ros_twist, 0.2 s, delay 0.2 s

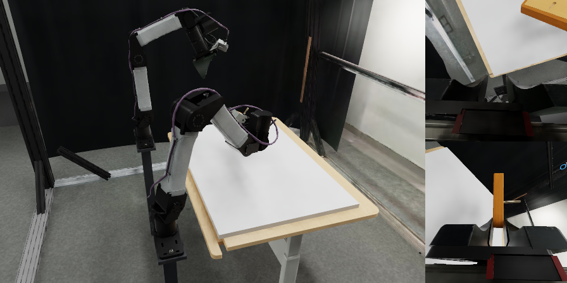R 375 -16 174, 3 100 -5, 60 3 80, 21. L 288 292 295, 41 -16 -90, -37 -93 -1, 44. Camera -74 -1043 731, 25 83 -49, 96 -29 0

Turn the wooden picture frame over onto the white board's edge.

right_twist: {linear: {x: 0.030, y: -0.104, z: 0.004}, angular: {x: 0.09, y: 0.64, z: -0.30}}
right_gripper: {position: 0.000}
left_twist: {linear: {x: -0.002, y: 0.000, z: 0.000}, angular: {x: 0.00, y: 0.01, z: 0.01}}
left_gripper: {position: 0.044}
